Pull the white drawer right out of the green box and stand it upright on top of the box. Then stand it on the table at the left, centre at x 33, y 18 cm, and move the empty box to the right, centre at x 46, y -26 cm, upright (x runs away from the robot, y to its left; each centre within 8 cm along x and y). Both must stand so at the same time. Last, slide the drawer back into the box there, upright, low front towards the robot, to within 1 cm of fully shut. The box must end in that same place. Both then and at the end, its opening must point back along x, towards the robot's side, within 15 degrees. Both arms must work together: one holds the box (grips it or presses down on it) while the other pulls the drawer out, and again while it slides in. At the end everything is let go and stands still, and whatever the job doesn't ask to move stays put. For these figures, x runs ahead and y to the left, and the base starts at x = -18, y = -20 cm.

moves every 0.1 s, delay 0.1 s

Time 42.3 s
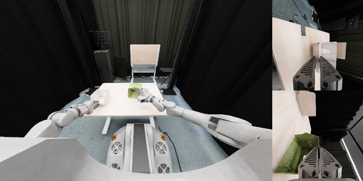C533 R496606427435500576500400500004e590582289 L411627392513548587507412547021e391570234 E500533

R516499507500495500496 L502498500501500500521
R515499506500495500496 L502499500
R514500506500495500496 L501500500500505497500
R513501506500495500496 L501500500500510494500
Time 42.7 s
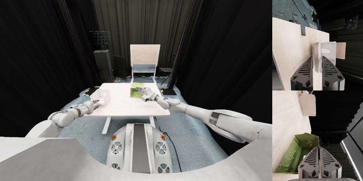C533 R502607429430500571500400500004e590579293 L412627392516547587507412547040e390568235 E500533

R510502505500496500496 L499498501501512494500
R507504504501497500496 L500498502502513494500
R503503501501498500532 L500497502502513494500
R500503500500499499532 L500496502501512494500
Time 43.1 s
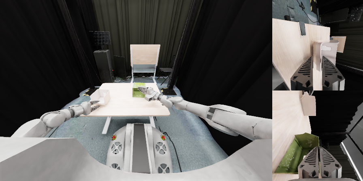C533 R506607431427498569501400499012e588577296 L412628392534544583507411545040e386563241 E500533

R501503496499499499524 L500494502501512494500
R503503494500499499505 L499493504502512494500
R508502491 L498492505502509495500
R510503489 L497490505502506496500
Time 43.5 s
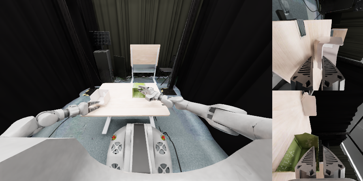C533 R507607429426499568501400499034e590576296 L412629391550541576506410544041e384560252 E500533

R513503489 L499491504502505497500
R513504490 L500493504502505498500
R513504490 L499493504502505498500
R512500491498501499500 L499492504501503498500
